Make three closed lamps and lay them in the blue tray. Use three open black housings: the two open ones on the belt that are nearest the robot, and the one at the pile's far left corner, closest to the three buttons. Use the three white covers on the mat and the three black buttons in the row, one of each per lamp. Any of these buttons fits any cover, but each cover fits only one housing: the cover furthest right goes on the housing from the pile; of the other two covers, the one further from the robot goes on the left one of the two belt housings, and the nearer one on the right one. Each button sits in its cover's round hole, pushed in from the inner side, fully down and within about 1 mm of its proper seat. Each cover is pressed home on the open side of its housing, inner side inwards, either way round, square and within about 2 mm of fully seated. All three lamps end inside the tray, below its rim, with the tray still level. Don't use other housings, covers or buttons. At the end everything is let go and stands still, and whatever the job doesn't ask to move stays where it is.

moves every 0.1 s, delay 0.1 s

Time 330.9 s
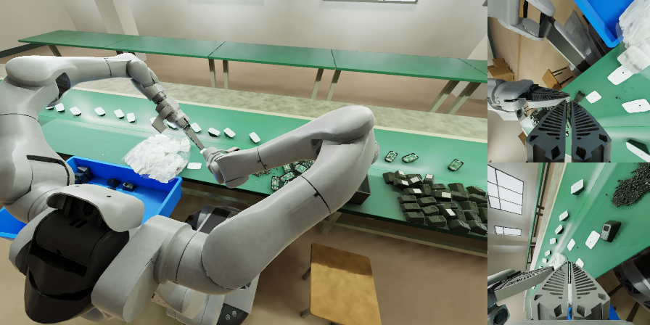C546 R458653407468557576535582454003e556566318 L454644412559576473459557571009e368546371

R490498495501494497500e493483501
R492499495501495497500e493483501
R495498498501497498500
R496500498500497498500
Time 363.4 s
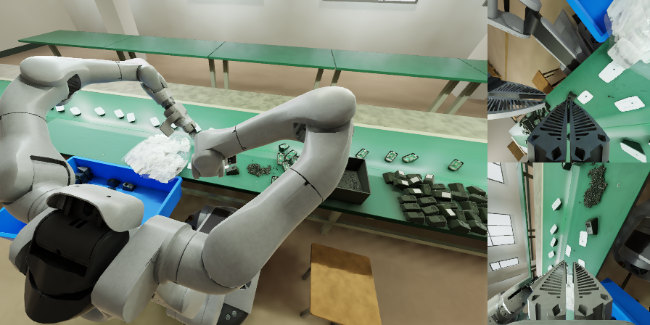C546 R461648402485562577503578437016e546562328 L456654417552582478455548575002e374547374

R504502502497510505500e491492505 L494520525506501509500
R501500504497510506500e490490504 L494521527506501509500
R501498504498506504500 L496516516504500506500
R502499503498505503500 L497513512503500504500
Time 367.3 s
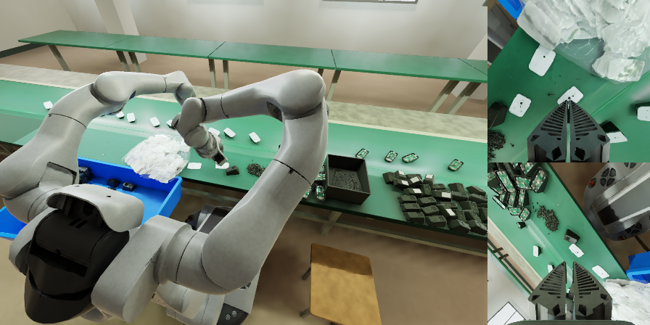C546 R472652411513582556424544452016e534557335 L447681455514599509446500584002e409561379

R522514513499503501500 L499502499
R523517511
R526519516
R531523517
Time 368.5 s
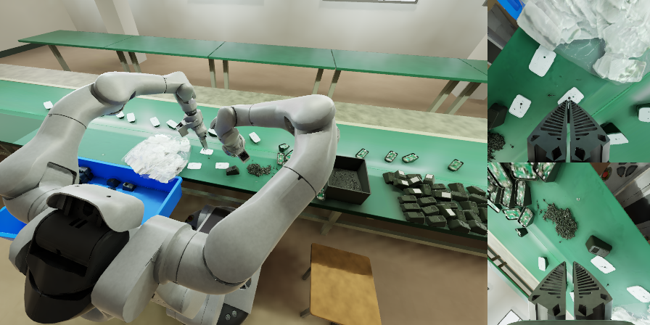C546 R496668430513582555422543455016e544570333 L447681454513599509446500584002e409561379

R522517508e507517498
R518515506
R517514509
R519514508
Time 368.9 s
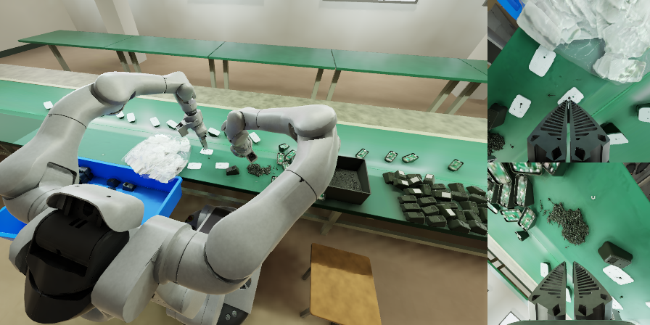C546 R503673435513583555421542455016e546575332 L447681454513599509446500584002e409561379

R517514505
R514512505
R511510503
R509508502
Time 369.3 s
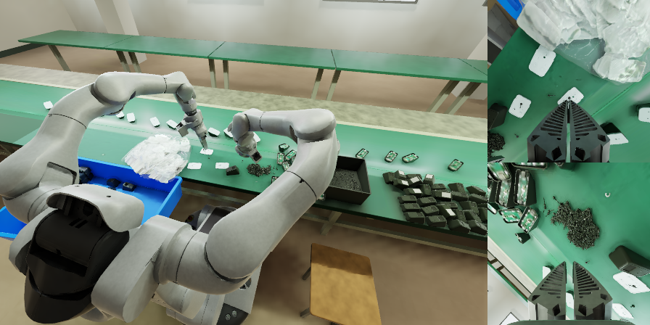C546 R508676438513583554421542455016e547578332 L447681454513599509446500584002e409561379

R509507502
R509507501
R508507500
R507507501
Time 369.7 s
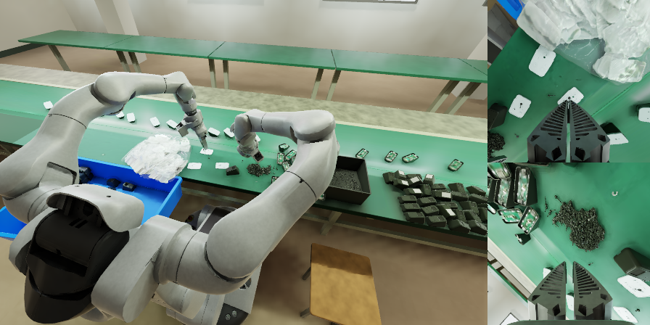C546 R510678440513583554421542455016e547579332 L447681454513599509446500584002e409561379

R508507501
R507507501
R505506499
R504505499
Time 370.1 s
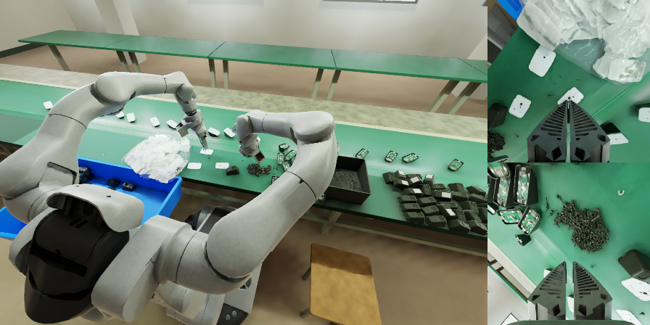C546 R512679441513583554421542455016e547579332 L447681454513599509446500584002e409561379

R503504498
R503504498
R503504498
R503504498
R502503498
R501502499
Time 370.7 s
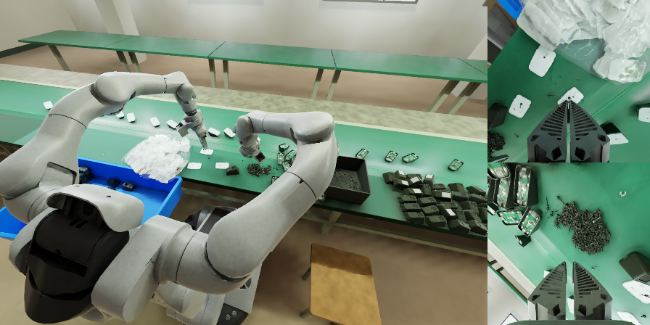C546 R512680440514583554421542455016e547580332 L447681454513599509446500584002e409561379

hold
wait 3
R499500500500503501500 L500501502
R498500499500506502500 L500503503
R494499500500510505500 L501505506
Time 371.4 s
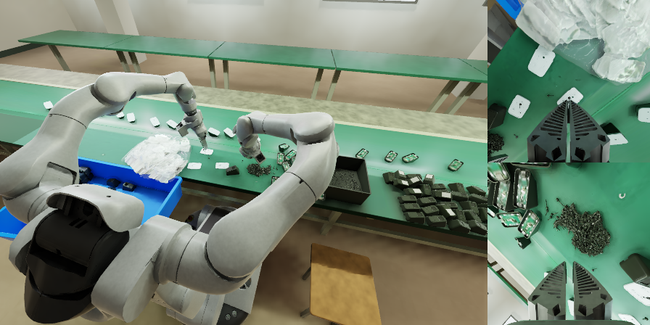C546 R513680440515583553420542457016e547580332 L447681455513599509446500584002e410562379

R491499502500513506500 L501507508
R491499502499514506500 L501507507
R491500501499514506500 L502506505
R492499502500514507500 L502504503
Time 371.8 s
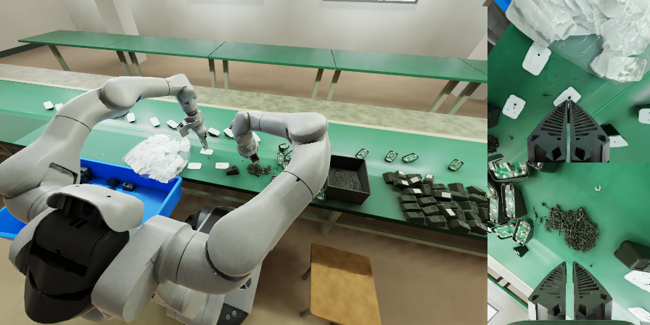C546 R511681440518585549411535472016e544582335 L447684457513599509446500584002e412565379

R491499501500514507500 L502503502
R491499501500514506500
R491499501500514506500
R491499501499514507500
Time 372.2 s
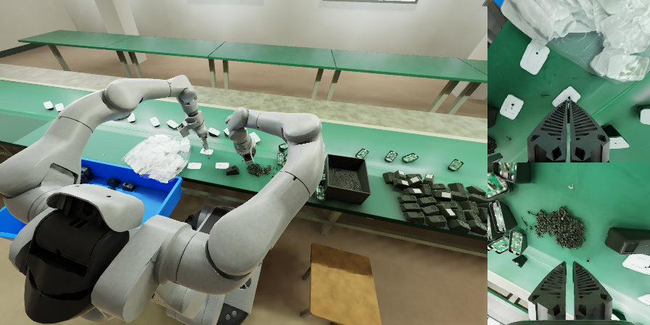C546 R510681440520587545404527490016e541584337 L447685458513599509446500584002e413567379

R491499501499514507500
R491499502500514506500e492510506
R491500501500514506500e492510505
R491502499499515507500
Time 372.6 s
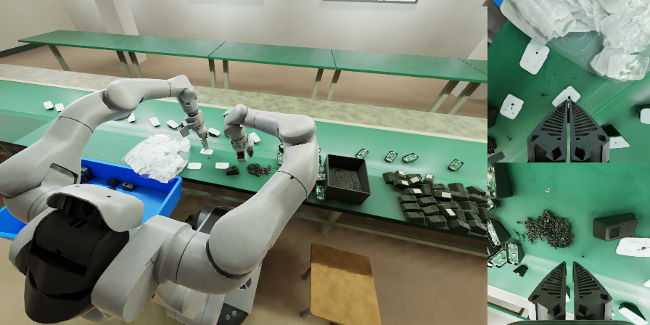C546 R508681440521589540402519509016e539587339 L447685458513599509446500584002e413567379

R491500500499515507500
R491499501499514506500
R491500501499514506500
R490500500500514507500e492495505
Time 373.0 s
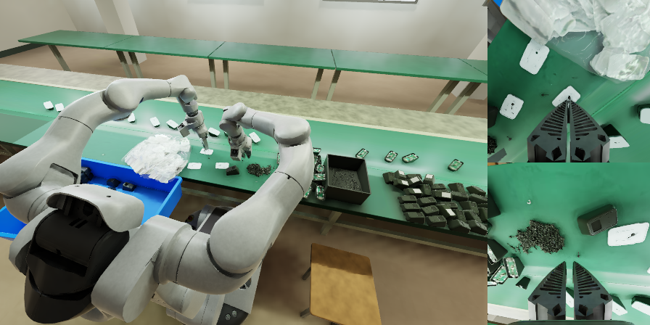C546 R506681439521591535405511529016e536589341 L447685458513599509446500584002e413567379

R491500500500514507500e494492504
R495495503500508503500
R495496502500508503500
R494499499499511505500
